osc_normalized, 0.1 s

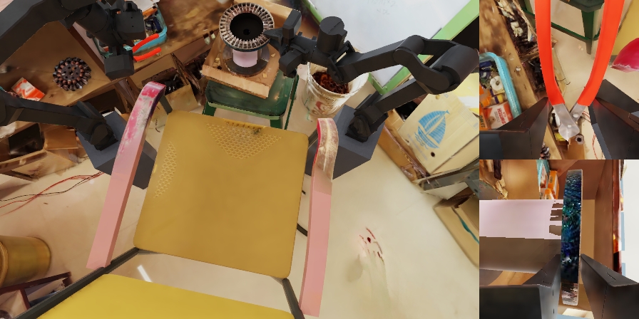R 243 -114 213, 50 85 -17, 9 15 99, 13. L 158 248 279, 17 -15 -97, -98 -13 -15, 36. Camera -294 -11 903, 25 -1 -97, -3 -100 0

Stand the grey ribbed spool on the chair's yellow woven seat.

[-0.001, -0.001, 0.042, 0.056, -0.033, 0.000, 1.00, 0.000, 0.000, 0.000, 0.000, 0.000, 0.000, 1.00]
